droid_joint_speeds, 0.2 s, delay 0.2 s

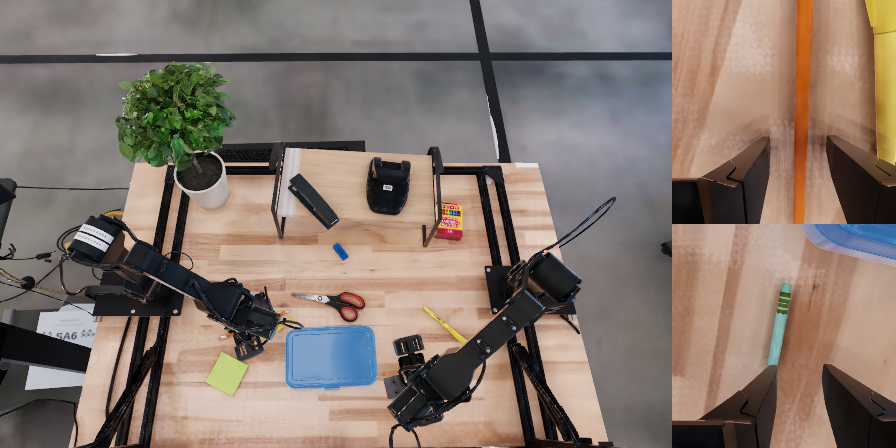R joints 41 113 77 -52 10 27, -213 -162 50, 11 13 -98, 96 22 14, 23. L joints -20 95 45 -40 0 -43, -88 228 12, 0 0 -100, -93 -38 0, 29. Camera -291 14 1051, 42 -1 -91, -1 -100 1

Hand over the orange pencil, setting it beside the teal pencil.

[0.03, -0.03, 0.03, 0.04, 0.29, -0.38, 0.71, 0.00, 0.01, -0.01, 0.03, 0.00, 0.01, 1.00]
